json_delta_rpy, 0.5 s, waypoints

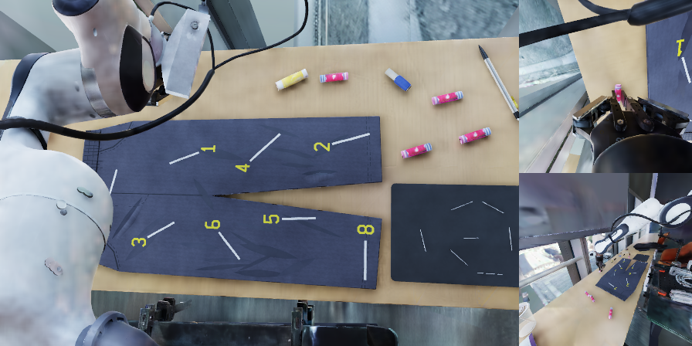R 767 135 14, 2 0 -100, -98 19 -2, 13. Camera 454 -191 850, 17 18 -97, 5 -98 -17

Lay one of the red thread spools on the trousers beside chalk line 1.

{"arm": {"position": {"x": 0.6, "y": 0.0, "z": 26.5}, "rotation": {"roll": 0.1, "pitch": -0.1, "yaw": 0.0}, "grip": 0.00}}
